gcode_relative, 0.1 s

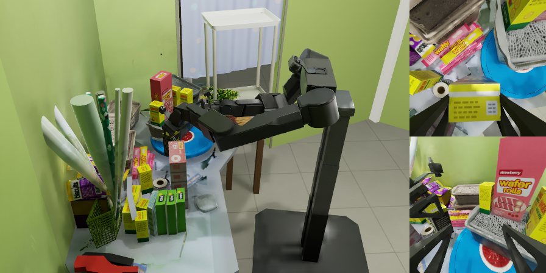R 550 -150 210, 97 23 -12, 23 -97 -3, 88. L 625 10 177, 37 -20 -91, -46 -89 0, 65. Camera 230 1564 1254, 12 -82 -56, -99 -15 0

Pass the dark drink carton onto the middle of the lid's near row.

T1 G91 G1 X3.6 Y15.6 Z-0.1 A-0.1 B0.1 C3.9 S89.1
T2 G91 G1 X-1.2 Y-0.1 Z8.8 A0.0 B0.3 C-2.7 S57.7
